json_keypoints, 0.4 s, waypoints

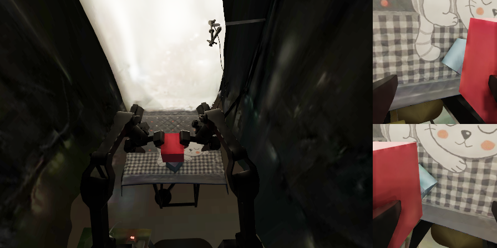R 420 -84 132, 7 35 -93, 3 -94 -35, 84. L 422 110 133, 7 -36 -93, -2 -93 36, 85. Camera -87 -28 886, 66 -3 -75, -4 -100 0
{"right": {"points": [412.4, -125.9, 244.4, 418.9, -34.9, 150.7, 421.7, -132.3, 114.0]}, "left": {"points": [413.5, 153.0, 244.6, 420.7, 61.1, 151.7, 423.1, 158.7, 114.2]}}

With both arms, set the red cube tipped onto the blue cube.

{"right": {"points": [413.1, -122.8, 241.0, 413.7, -29.9, 148.4, 414.5, -128.6, 110.0]}, "left": {"points": [413.9, 150.4, 240.4, 415.2, 56.8, 148.5, 416.3, 154.9, 109.3]}}
